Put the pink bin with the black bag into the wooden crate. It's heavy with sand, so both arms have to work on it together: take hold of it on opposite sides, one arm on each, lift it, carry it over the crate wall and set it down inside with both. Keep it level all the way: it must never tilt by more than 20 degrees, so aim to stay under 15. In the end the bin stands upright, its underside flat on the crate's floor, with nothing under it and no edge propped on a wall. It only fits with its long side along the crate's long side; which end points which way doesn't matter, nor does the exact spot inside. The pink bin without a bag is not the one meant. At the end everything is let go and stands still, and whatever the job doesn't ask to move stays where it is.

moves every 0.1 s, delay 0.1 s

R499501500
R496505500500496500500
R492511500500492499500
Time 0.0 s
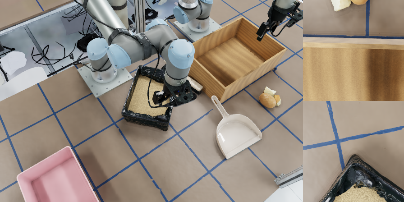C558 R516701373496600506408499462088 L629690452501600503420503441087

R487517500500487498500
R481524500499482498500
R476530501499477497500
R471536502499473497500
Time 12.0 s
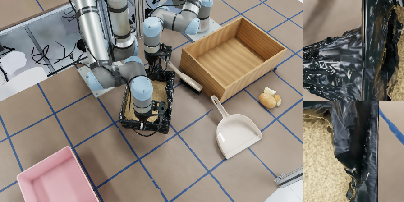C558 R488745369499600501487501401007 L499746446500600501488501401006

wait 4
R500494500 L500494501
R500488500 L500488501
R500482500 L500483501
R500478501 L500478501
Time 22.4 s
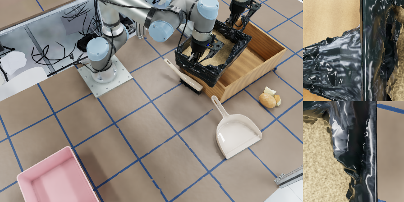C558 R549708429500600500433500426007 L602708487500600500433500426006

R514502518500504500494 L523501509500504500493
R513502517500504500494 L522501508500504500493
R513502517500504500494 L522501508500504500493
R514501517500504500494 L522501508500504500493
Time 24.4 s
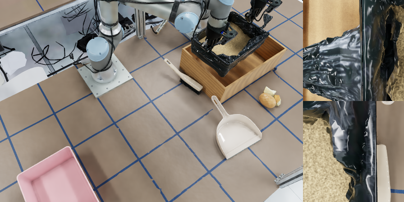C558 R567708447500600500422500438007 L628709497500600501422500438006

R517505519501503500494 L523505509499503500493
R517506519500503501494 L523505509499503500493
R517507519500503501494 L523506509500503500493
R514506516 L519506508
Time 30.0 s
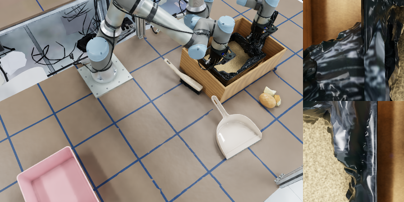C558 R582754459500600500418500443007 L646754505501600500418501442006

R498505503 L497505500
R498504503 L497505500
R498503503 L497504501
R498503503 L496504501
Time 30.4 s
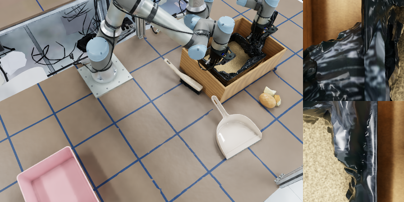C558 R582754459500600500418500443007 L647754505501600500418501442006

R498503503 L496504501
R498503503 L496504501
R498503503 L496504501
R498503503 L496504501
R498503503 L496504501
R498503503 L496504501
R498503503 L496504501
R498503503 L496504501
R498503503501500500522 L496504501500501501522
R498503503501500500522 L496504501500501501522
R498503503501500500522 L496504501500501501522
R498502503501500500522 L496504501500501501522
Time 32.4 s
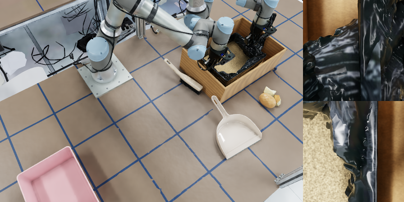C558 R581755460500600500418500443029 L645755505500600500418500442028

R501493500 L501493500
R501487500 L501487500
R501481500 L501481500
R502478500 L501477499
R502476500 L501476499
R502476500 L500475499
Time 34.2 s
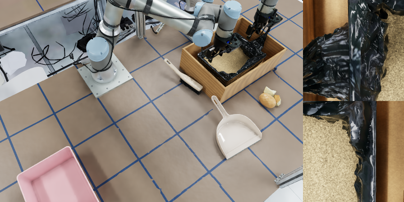C558 R583735461500600500418500443076 L643735503500600500418500442074

R508476505500500500512 L494475495500500500512
R507477505500500500512 L494476495500500500512
R506482504 L495481496
R504488502 L496487497
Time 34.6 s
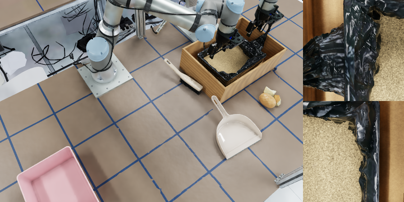C558 R585730462500600500418500443088 L642730502499600500418500442086

R503493501 L498491498
R502496500 L499495499
R501498500 L500496499
L500497500
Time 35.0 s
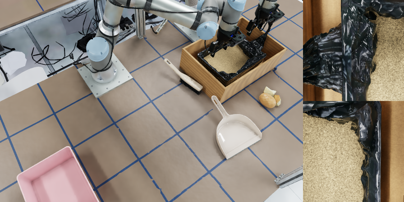C558 R586727463500600500418500443088 L641728502499600501418500442086

L500498500
hold
hold
hold
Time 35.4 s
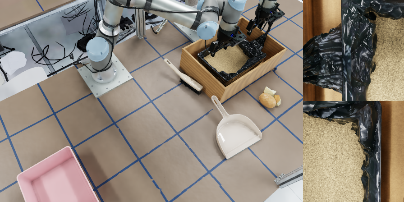C558 R586727463500600500418500443088 L641727502499600500418500442086

hold
hold
hold
hold
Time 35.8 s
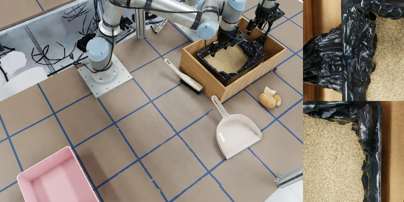C558 R586727463500600500418500443088 L641727502499600500418500442086

hold
hold
hold
hold
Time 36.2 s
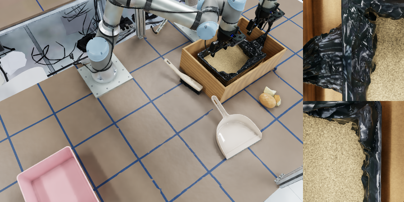C558 R586727463500600500418500443088 L641727502500600500418500442086

hold
hold
hold
hold
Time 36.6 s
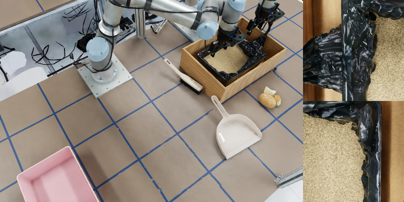C558 R586727463500600500418500443088 L641727502500600500418500442086

done
